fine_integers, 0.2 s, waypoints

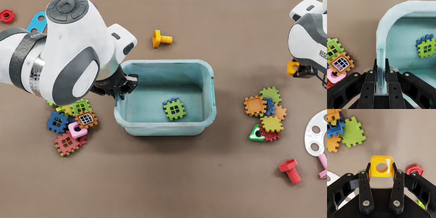R 624 -359 59, -1 -2 -100, 100 -3 -1, 43. L 489 130 101, 1 -12 -99, 7 -99 12, 14. Camera 150 0 856, 38 2 -93, 6 -100 1
62369,-35912,5950,22461,21880,-251,4285,48902,12988,10073,30194,1054,143,1431

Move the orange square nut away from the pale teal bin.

62243,-35909,1936,22487,21847,-248,2252,48874,12999,10110,30300,914,112,12
